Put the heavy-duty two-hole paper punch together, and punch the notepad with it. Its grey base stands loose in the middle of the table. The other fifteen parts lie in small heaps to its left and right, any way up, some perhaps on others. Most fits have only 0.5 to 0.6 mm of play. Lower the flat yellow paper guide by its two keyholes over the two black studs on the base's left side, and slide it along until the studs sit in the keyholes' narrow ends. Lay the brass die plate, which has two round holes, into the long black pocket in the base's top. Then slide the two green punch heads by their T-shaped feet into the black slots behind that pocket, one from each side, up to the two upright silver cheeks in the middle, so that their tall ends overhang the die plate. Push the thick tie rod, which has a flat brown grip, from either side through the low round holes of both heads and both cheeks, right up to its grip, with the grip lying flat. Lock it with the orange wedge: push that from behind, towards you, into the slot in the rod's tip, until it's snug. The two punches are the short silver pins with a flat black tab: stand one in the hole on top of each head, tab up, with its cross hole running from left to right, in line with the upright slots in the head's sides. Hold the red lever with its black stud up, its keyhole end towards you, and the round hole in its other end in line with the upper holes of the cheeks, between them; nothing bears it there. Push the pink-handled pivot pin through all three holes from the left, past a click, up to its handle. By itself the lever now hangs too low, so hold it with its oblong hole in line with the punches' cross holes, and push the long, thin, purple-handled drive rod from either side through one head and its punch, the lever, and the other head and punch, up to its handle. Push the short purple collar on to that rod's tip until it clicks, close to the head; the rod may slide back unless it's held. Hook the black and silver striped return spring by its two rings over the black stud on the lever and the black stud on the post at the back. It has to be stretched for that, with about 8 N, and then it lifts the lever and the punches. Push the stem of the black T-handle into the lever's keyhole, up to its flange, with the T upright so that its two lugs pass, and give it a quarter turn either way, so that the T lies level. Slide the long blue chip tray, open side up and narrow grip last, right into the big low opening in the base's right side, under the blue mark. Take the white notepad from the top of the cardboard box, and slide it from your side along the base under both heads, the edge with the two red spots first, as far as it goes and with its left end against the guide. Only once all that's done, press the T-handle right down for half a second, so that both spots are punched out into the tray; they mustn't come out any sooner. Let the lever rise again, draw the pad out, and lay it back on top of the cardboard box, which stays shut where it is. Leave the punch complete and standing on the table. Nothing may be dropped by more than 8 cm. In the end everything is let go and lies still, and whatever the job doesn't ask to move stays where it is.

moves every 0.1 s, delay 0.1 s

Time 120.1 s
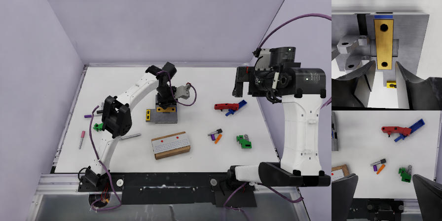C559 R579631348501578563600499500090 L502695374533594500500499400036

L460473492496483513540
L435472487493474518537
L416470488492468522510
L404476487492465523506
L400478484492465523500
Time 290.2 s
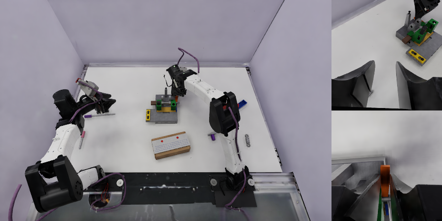C559 R518702395502587549600503491014 L438663365569516571572502430038

hold
hold
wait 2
R500500496
R500500494501500499490
R500500492
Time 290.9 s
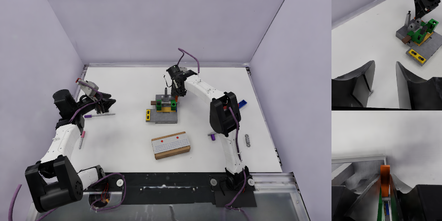C559 R518701395502587550600503491014 L438663365569516571572502430038

R500501490
R500502488
R500502485
R500503483497499499490
R499504480496499499490
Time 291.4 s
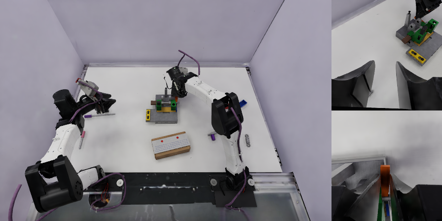C559 R518701395502584554599504490014 L438663365569516571572502430038

R500504479495498499490
R500504477494498499490
R499504475493497499490
R499505473492497498490
R499505474492497498490
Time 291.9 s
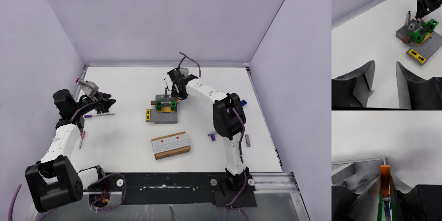C559 R518700395502582558599506488014 L438663365569516571572502430038

R499505474491496497490
R499506474490496497490
R499506474490496497490
R499506474490496498490
R499506474490496498490
R499506474489496498490
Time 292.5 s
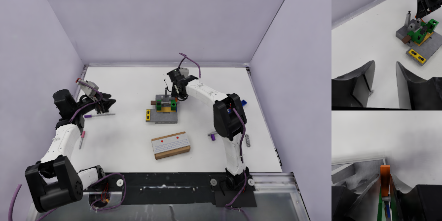C559 R519700395503581559599506487014 L438663365569516571572502430038

R499506474489495498490
R498506474489495498490
R498506476489495497490
R498506478489495497490
R499506481489495497490
R500505484489495497490
R500505485489495497490
R499506485489495497490
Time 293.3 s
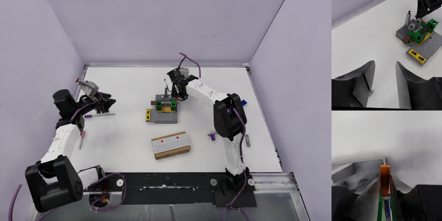C559 R519699395503581559599506487014 L438663365569516571572502430038

R498509481489495498490
R497510478490495498490
R497511478490495498490
R497511476490495498490
R497511473490495498490
R498511471490495498490
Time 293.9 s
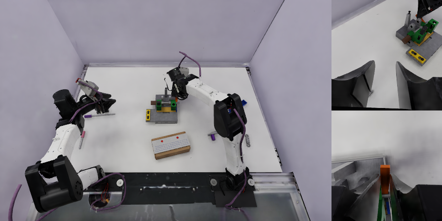C559 R519699394503581558599506488014 L438663365569516571572502430038

R498511469490495498490
R498511466489495497490
R498511465488495497490
R498512465488495497490
R498512465487494497490
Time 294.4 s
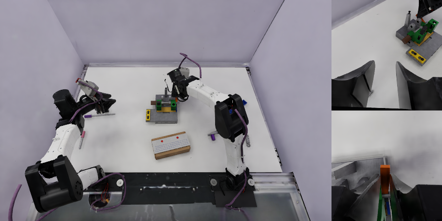C559 R519698394503580561599507487014 L438663365569516571572502430038

R498512466486494496490
R497512466486494496490
R497512466486494496490
R497513466486494496490
R498512466485494496490
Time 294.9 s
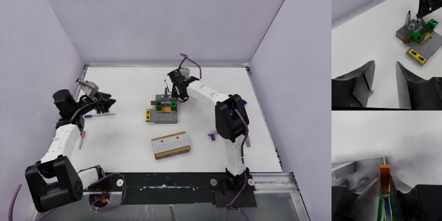C559 R519698394503579561599507487014 L438663365569516571572502430038

R497513466485494497490
R497513469484494497490
R497513472482493497490
R498513476480494497490
R499515480479494497490
R499519484479494498490
R500521488480494499490
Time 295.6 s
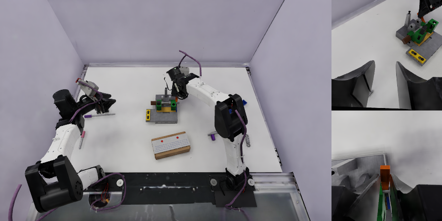C559 R519697393503582557599505487014 L438663365569516571572502430038

R500521490481495499490
R500520493482495499490
R500519492484495499490
R500518494486495499490
R500518496487495499490
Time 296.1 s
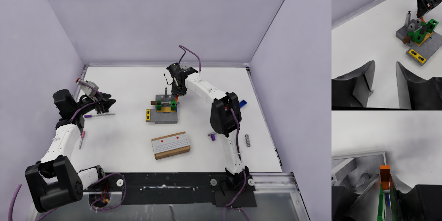C559 R518698394502588547599504488014 L438663365569516571572502430038

R500517496488496499490
R500517499488496500490
R501516501488497500490
R500515501489497500490
R501515501491497500490
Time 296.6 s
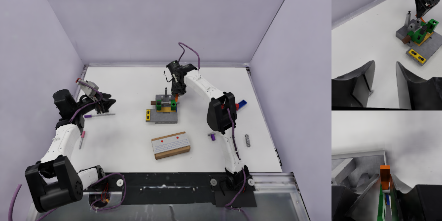C559 R518699394502592540599503489014 L438663365569516571572502430038

R501514500494498501490
R501513500495498501490
R501513500495498500490
R501513500495498500490
R500513500496498500490
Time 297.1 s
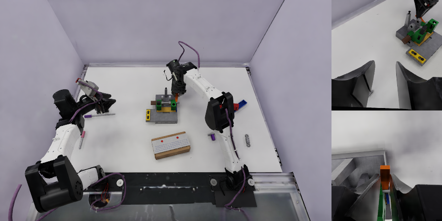C559 R518699394501593537599503490014 L438663365569516571572502430038

R500512499497498500490
R500511499
R501510500
R501508500
R501508500
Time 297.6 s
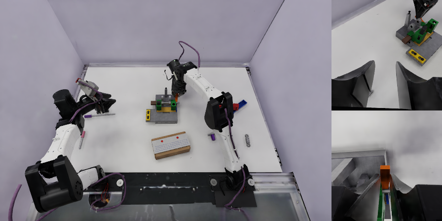C559 R518700394499594535600504492014 L438663365569516571572502430038

R502510496497500498490
R503511493496500498490
R503513489494500497490
R503515486492500497490
R504516482491499496490
R505518479489499496490
R505519476488499496490
R506521472486499495490
R505522470485498495490
R506524467484498494490
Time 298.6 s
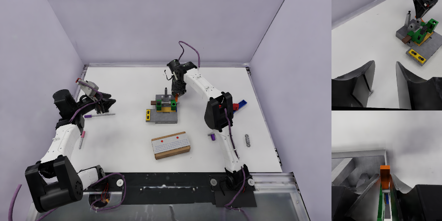C559 R518700394499594534600504492014 L438663365569516571572502430038

R507525464483498494490
R507527462481498493490
R508528459480498493490
R508529456479497492490
R509530454478497492490
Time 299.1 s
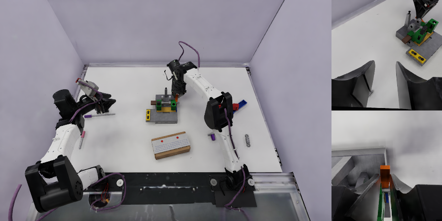C559 R518700393499594533600504492014 L438663365569516571572502430038

R509532451477497492490
R510532450476497491490
R510534447475497491490
R510534446474497491490
R511534444473496490490
R511534445474497490490
R511534445474497491490
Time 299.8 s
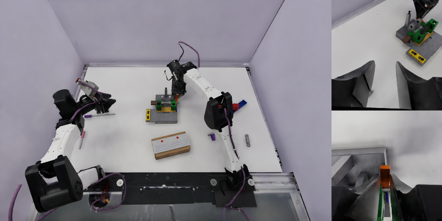C559 R518701393499595532600503492014 L438663365569516571572502430038

R511533446474497491490
R511532448475497491490
R511531448476497491490
R511531448475497491490
R511531448476497491490
R511531448476497491490
R511531448476497491490
R511531448475497490490
R502505481492498497514
R492477514508500504507
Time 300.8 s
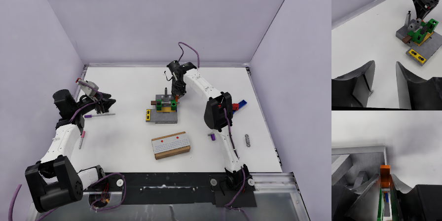C559 R518701392499595531600503493014 L438663365569516571572502430038

R492478513508500504506
R493474515510500504500
R498475505506500502500
R501475498503500500500
R502475494502500500500
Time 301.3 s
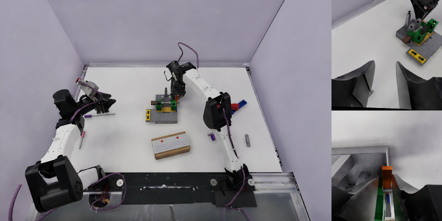C559 R517702392498596529600504493021 L438663365569516571572502430038

R503475490500500499500
R503477490
R503477491
R502477495
R501476496
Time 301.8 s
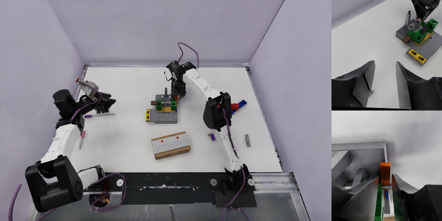C559 R518702390499596526600503493021 L438663365569516571572502430038

R501476497503500500500
R501477497503500500500
R501477497503500500500
R501479498503500500500
R501481499503501500500
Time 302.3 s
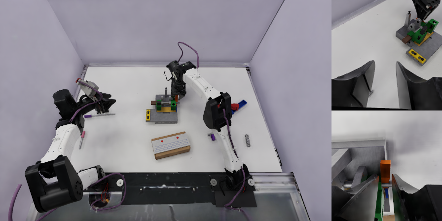C559 R518701390499596526600503494021 L438663365569516571572502430038

R501485500503501500500
R501493502
R502501503
R502506503
R501507502
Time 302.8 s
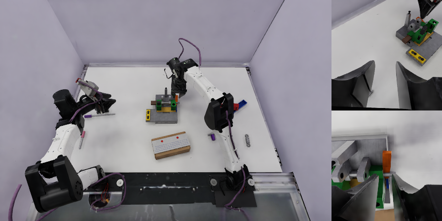C559 R518695389498596529600504494021 L438663365569516571572502430038

R501507502
R500507502
R500507502
R500506501
R500506501
R501506501
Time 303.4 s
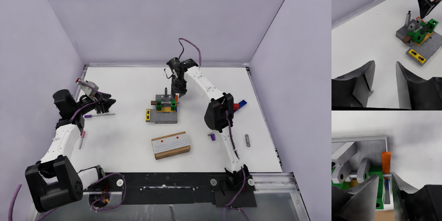C559 R518695389499595530600504493021 L438663365569516571572502430038

R501506500
R501505500
R500505499
R500503499
R500503500
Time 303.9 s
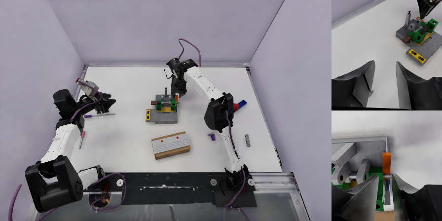C559 R518695389499595530600504493021 L438663365569516571572502430038

R525501501498511501517
R549499502496521502517
R571492492494531503513
R583472489497537505500
R585469476497540504500
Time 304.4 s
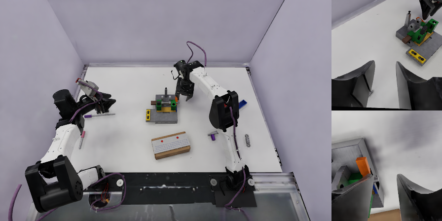C559 R531700387504598521597501475038 L438663365569516571572502430038

R575465469500539504500
R567469460500538504500
R563476454499538504500
R559485447498538503500
R557491442497539503500
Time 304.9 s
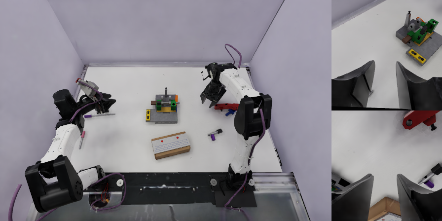C559 R561693373511599511573499432038 L438663365569516571572502430038

R548495439498537503500
R540497439498535503500
R528501450500528502500
R519505461501522502500
R502512476501511502500
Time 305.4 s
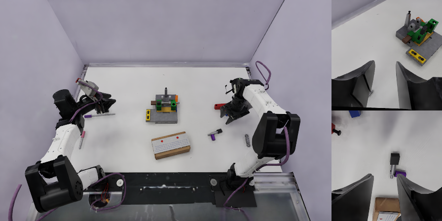C559 R580694350513599500538495407038 L438663365569516571572502430038

R490516486500503502500
R488510495
R491503499
R494498500
R495498498
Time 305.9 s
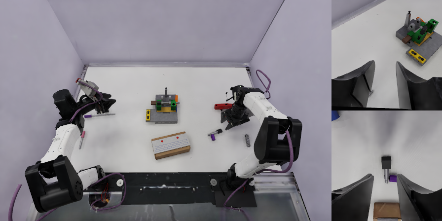C559 R580699346513599500532496405038 L438663365569516571572502430038

R495498497
R495497496
R495497496
R496497496
R497497496
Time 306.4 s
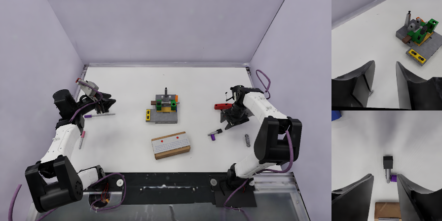C559 R580699346512599500532496405038 L438663365569516571572502430038

R499498496
R499498496
R500500497
R500500498
hold
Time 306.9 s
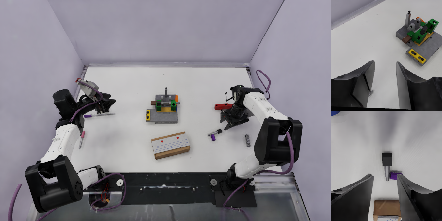C559 R579699345511599500532496405038 L438663365569516571572502430038

hold
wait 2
R500512499500500504500
R499521498501499508500
R499525498501499510500
R499523504503498507500
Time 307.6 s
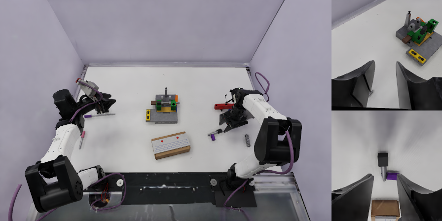C559 R578702342508600497532495405038 L438663365569516571572502430038

R498519510504497504500
R497519511504497502500
R499516510503497502500
R500516508502498501500
R500515507
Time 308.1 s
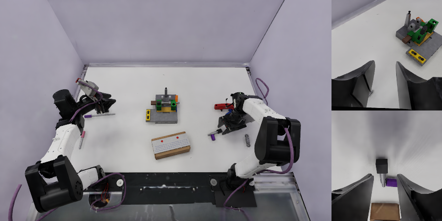C559 R578707342503600500532499405038 L438663365569516571572502430038

R499516506
R499517505
R499517505
R499515505
R499511505
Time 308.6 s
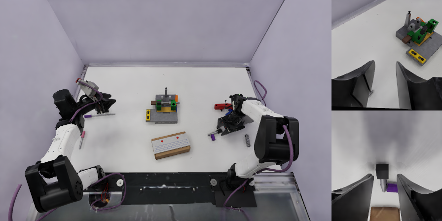C559 R577710342503600500532499405038 L438663365569516571572502430038

R500509506
R500508505
R500507504
R500507504
R500507503
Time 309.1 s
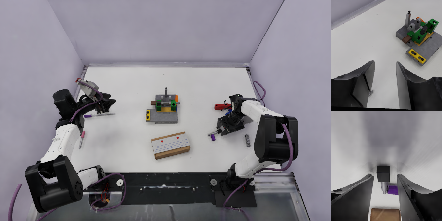C559 R577711343503600501532500405038 L438663365569516571572502430038

R500504502
R500501502
hold
hold
hold
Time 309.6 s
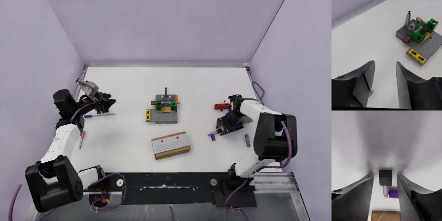C559 R577713344503600501533500406038 L438663365569516571572502430038

R500500500500500500462
R500499500500500500462
R500499500500500500474
R500499500500500500482
R500500500500500500482
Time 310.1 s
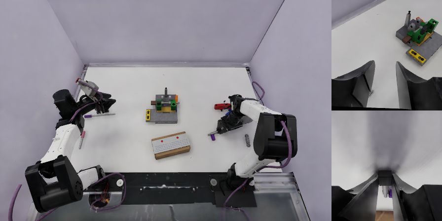C559 R577713344503600501533500406019 L438663365569516571572502430038

R500500500500500500482
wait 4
R501478502502500500490
R502456504504499499490
R501446508508492493490
R500442514514486487490
R490456519520477482490
R483470523524472478490
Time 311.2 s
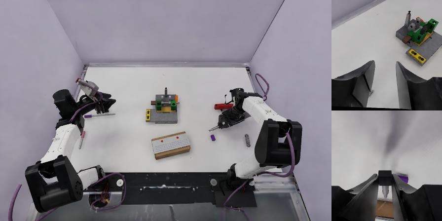C559 R575701347507599510542506409019 L438663365569516571572502430038

R477473530527470476490
R475470535531470476490
R473463539534472476490
R472458542537474476490
R468452543540476476490
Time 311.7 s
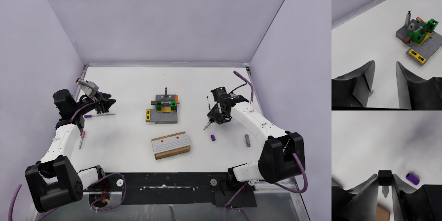C559 R562693353517589542577514438019 L438663365569516571572502430038

R465448543541478477490
R461441543544480478490
R458434543546482480490
R452434541548485481490
R447434540548487482490
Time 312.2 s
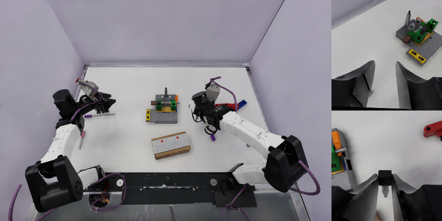C559 R544682363513560579597509477019 L438663365569516571572502430038

R444431534548491487490
R442431530547494490490
R444429524543497499490
R446425520539498507490
R464454513528500510490
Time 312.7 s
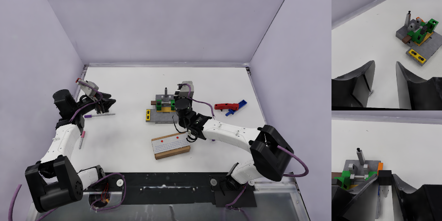C559 R519668372500518598600495501019 L438663365569516571572502430038

R479480509519501510490
R494502505512502507490
R501518503506503504490
R503513501504503503490
R502500501505503505490
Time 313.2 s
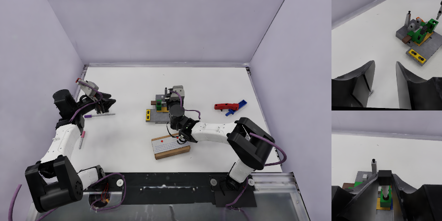C559 R511671374497505600600495503019 L438663365569516571572502430038

R501488501506502506490
R501485501506502507490
R502488501504502506490
R502490500504502505490
R502492500503502504490
